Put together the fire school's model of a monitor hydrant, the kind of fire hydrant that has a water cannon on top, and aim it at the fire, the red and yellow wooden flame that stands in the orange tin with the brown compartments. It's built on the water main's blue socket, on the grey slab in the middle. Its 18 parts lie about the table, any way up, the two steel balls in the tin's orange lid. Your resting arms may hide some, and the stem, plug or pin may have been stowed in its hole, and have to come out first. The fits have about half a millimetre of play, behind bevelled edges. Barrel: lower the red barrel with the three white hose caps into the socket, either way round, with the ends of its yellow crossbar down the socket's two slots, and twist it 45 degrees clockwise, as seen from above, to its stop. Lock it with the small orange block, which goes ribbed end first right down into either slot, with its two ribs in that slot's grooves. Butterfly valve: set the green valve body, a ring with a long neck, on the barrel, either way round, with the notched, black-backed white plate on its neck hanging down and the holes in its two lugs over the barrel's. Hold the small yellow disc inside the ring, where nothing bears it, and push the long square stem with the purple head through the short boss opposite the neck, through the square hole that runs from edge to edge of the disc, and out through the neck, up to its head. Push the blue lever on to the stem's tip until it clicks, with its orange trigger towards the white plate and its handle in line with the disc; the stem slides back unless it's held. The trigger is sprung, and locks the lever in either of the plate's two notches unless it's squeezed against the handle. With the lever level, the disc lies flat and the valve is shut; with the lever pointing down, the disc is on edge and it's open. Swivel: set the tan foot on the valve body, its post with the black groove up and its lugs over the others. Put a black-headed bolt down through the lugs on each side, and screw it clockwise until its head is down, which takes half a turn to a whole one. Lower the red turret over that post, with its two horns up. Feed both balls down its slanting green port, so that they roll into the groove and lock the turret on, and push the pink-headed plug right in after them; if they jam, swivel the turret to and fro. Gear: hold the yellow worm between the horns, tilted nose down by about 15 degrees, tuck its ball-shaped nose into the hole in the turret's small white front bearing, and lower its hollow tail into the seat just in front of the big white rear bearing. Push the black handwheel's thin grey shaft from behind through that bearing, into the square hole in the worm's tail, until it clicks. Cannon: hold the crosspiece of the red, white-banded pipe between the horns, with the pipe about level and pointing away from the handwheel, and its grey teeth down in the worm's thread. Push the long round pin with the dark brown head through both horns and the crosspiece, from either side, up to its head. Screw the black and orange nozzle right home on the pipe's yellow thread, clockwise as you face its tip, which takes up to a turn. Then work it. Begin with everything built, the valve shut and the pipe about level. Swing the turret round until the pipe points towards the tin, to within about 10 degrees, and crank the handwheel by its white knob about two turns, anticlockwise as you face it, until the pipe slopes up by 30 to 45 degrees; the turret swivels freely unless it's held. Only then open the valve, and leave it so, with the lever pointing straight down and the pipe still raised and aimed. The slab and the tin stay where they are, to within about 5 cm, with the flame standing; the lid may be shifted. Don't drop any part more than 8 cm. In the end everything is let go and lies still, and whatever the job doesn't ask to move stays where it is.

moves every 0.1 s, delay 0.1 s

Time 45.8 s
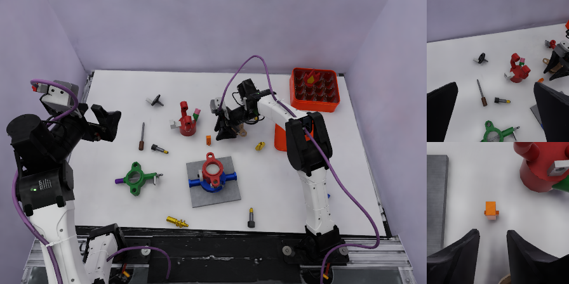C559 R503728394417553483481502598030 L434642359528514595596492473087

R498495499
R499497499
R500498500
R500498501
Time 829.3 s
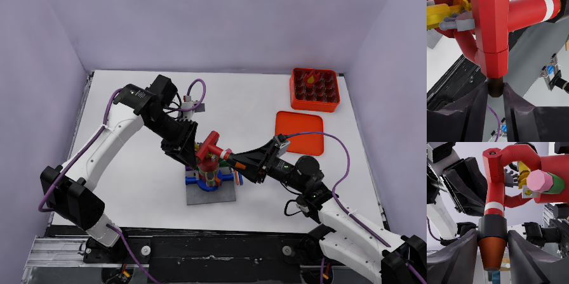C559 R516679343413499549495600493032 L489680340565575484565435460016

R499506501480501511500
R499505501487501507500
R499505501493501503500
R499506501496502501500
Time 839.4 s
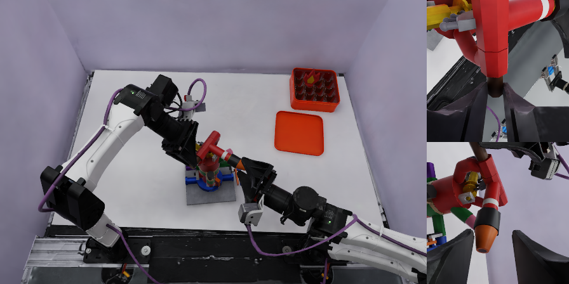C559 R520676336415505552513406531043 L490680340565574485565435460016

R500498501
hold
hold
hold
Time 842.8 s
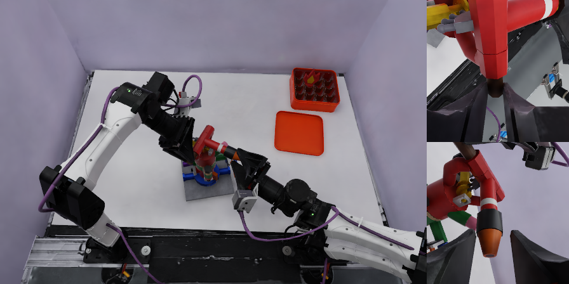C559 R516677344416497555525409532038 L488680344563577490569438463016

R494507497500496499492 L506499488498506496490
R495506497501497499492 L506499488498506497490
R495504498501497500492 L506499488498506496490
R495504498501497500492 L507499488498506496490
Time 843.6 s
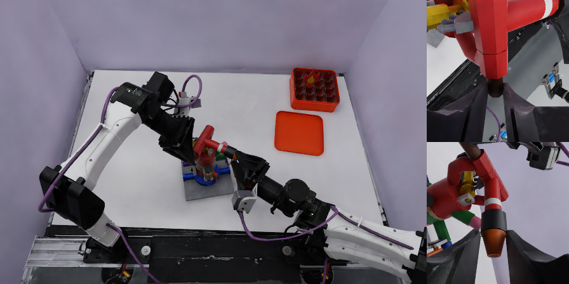C559 R516678344416498554524409533028 L488680344563577490569438463016

R495503498488496509500 L507499488498506496490
R495502498482496513500 L506499488498506496490
R495502498477495516500 L506499488498506497490
R494502497474495517500 L506499488498506497490
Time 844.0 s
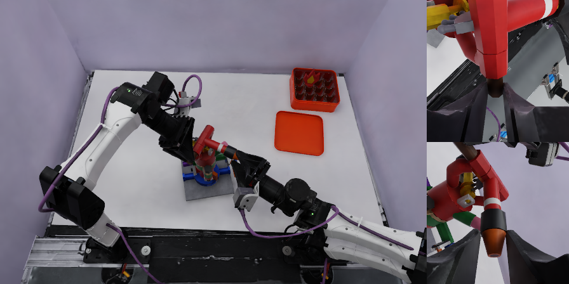C559 R516678344416497555529413540028 L488680344563577491569438463016

R494503497472494517500 L506499488498506497490
R493504497472494516500 L506499488498506497490
R493504497472494516500 L506499488498506496490
R493505496472494516500 L506499488498506497490
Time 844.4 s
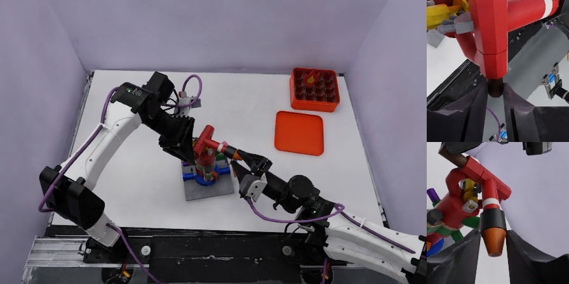C559 R517677345416495555540427555028 L488680344563577491569438463016

R493506496471494516500 L506499488498506497490
R493507496471494516500 L506499487498506497490
R492507495471493516500 L506499488498506496490
R492508495471493516500 L506499488498506496490
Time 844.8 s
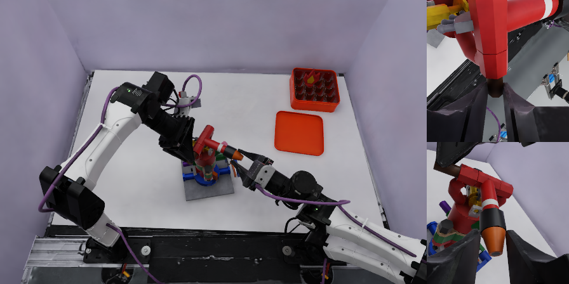C559 R517676345417494555550451571028 L488680344563577491569438463016

R491508494470493516500 L506499488498506497490
R491509494470493516500 L506499488498506497490
R491509494471493515500 L506499488498506497490
R491510494471493515500 L506499488498506496490
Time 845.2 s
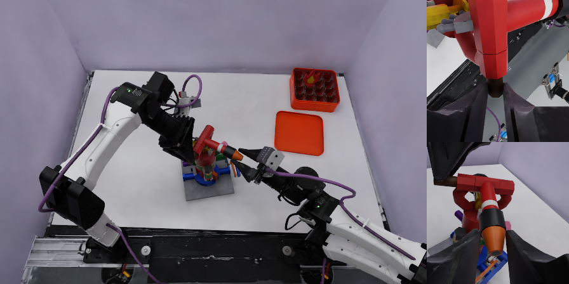C559 R518676346417493556556478580028 L488680344563577491569438463016

R490510494471492515500 L506499488498506496490
R490510493471492515500 L507499488498506497490
R489510493471491515500 L507499488498506497490
R489510492471491515500 L507499488498506496490
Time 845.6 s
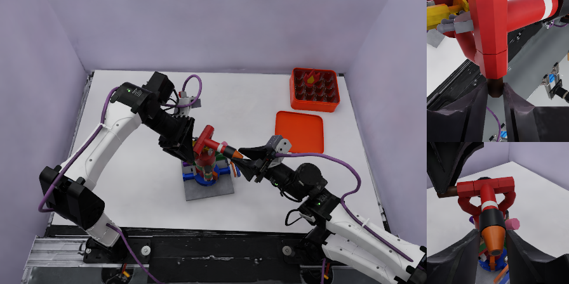C559 R518676347418493557556505582028 L488680344563577491569438463016

R488510491471491515500 L507499488498506496490
R488510490471491515500 L507499488498506496490
R488510490471490515500 L507499488498506496490
R488511490471489516500 L507499488498506496490
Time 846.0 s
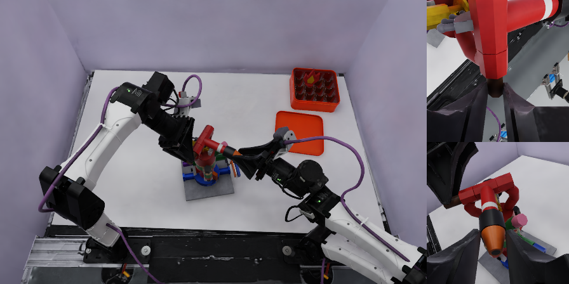C559 R519676348419493558554529579028 L488680344563577491570439463016

R487510489472489516500 L507499488498506496490
R487510488472489516500 L507499488498506496490
R487510487472489516500 L507499488498506496490
R487510485472489517500 L508499487497506496490
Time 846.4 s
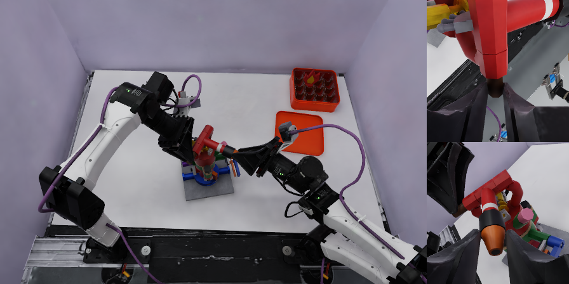C559 R519677349419494559546556569028 L487680344563577491570439463016

R487510485471488518500 L508499487497506496490
R487511484471488518500 L508499487497506496490
R486510483471487518500 L508499487497506496490
R486511482471487518500 L508499487497506496490
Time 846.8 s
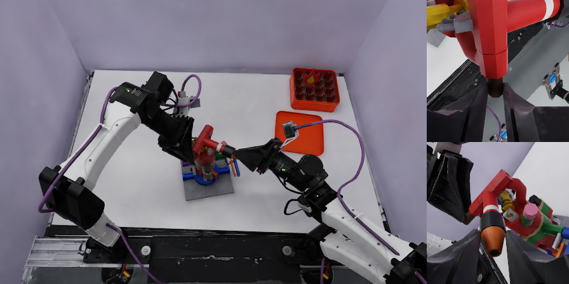C559 R519677350420494560537574556028 L487680344563577491570439463016

R486510481471487518500 L509499487497506496490
R486511480471486518500 L509499487497507496490
R486511479471486518500 L509499487497507496490
R485510478471485518500 L509499487497507496490
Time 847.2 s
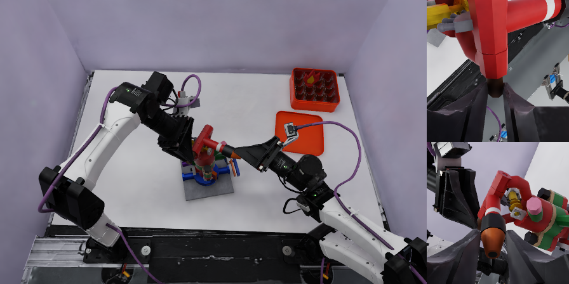C559 R519678351422493562520591536028 L487680344563577491570439463016

R485509477471484518500 L509499487497506496490
R484507476472484518500 L509499487497506496490
R484505475473484519500 L509499487497506495490
R484503474475484519506 L510499487497507495490
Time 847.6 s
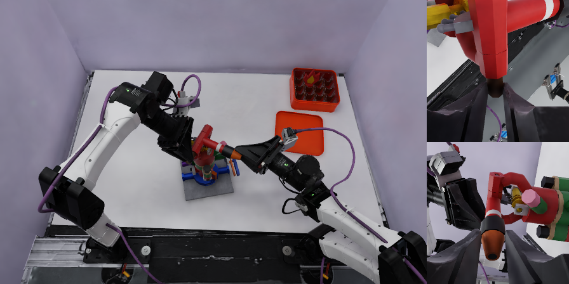C559 R519680352423495564504599512025 L487680344562578491570439463016

R484502473475483519500 L510499487497507495490
R484500473476483519506 L510499487497507495490
R483499472477483519500 L510499487497507495490
R483499472484483514506 L511499487497507495490
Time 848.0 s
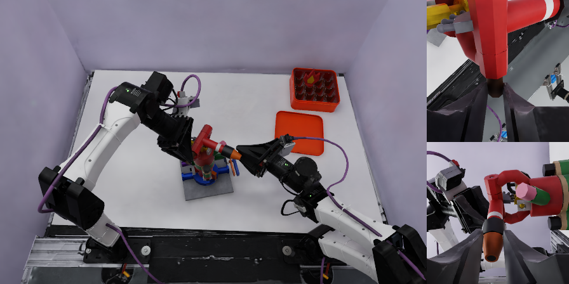C559 R519682352424497565486598488021 L487680344562578491571440463016

R483499472490483509506 L511499487497507495490
R483498471497484505500 L511499487497507495490
R483496471500484504506 L511499487497507495490
R483496471502484502500 L511499487497507495490
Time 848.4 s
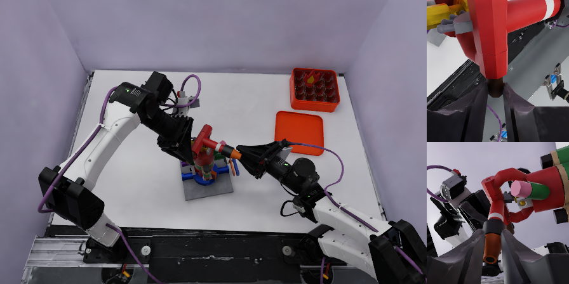C559 R519683353424499565478594475017 L487680344562578491571440463016

R483495471503484502500 L511499487497507495490
R483495471504484502500 L511499487497507495490
R483495471504484501500 L511499487497507495490
R483495471505484501500 L511499487497506495490
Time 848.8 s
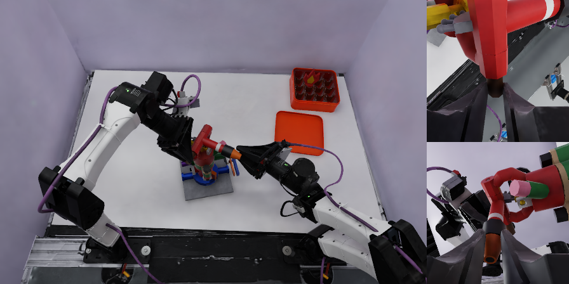C559 R519683352424499565476593473016 L487680344562578491571440463016

R483495471505484501500 L511499487497507495490
R483495471505484501506 L511499487497506495490
R483495471505484501500 L511499487497507495490
R483495471505484501500 L511499487497506495490
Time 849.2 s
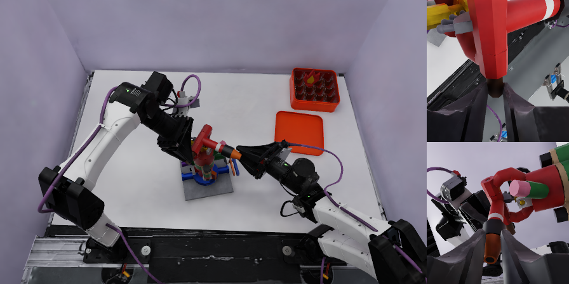C559 R519683352424499565476593473016 L487680344562578491571440463016

R483495471505484501500 L511499487497506495490
R483495471505484501500 L511499487497506495490
R500500500500500500500 L511499487497506495490
L511499487497506495490
L511499487497507495490
R498499497 L510499487497507495490
R498498497502498500506 L510499487497507495490
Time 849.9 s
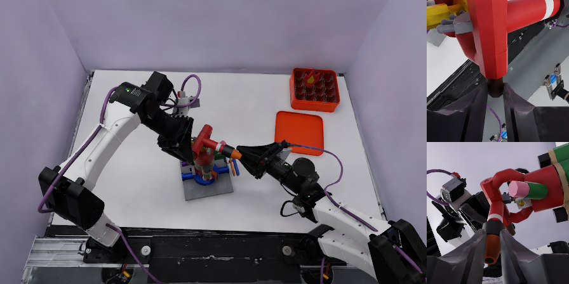C559 R519684353424500565476593471014 L487680344562578491571440463016

R498498497 L510499487497507495490
R498498497502498500514 L510499487497507495490
R497497497502499500511 L509499487497506495490
R498497497502499500507 L509499488497506495490
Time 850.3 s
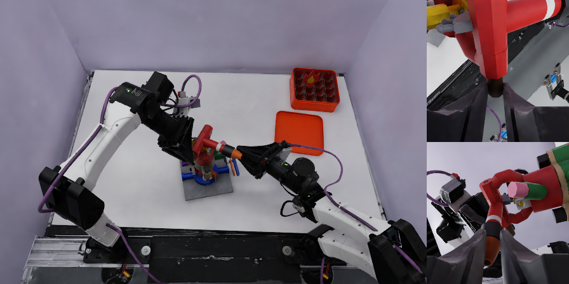C559 R519684353424501565476593471020 L487680344562578491570439462016

R498497497 L506499489497505496490
R499497498 L504499489498505497490
R499497498 L504499489498505497490
R499497498 L504499489498505497490
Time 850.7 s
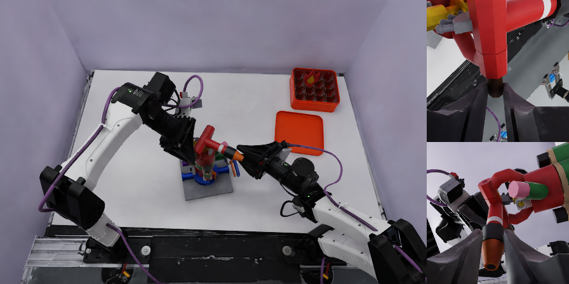C559 R519684353424501565476593471023 L488680344563577490569438462016

R502500494501499499523 L504499489498505497490
R505502491500498499523 L504499489498505497490
R509503487500498499517 L504499489498505497490
R511508486499497498500 L504499489498505497490
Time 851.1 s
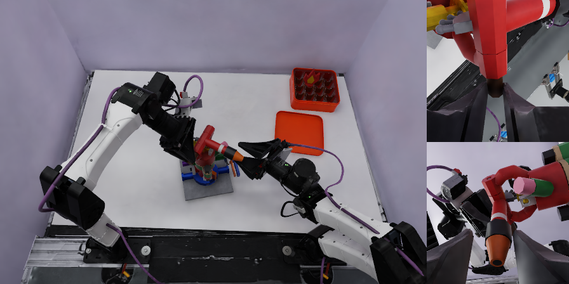C559 R519681351423498564475593473045 L488680344563577490569438462016

R512511484500496496500 L504499489498505497490
R512513484502495495500 L504499489498505497490
R512512487506495493500 L503499489498505497490
R512512491510494492500 L503499489498505497490
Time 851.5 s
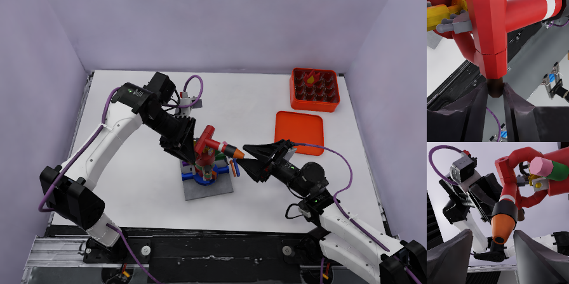C559 R522677347421492560475594479046 L488680344563577490569438462017

R511515496512494491500 L503499489498505497490
R510515499514494490500 L503499489498505497490
R509515500515494490500 L503499489498505497490
R508513500516495491500 L503499489498505497490
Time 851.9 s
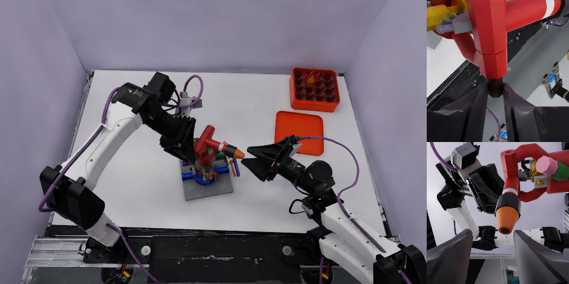C559 R525677346416489554481598490046 L488680344564577490569438462017

R507510501517495491500 L503499489498505497490
R506509501518494492500 L503499489498505497490
R506508502519495491500 L503499489498505497490
R505507503520495491500 L503499489498505497490
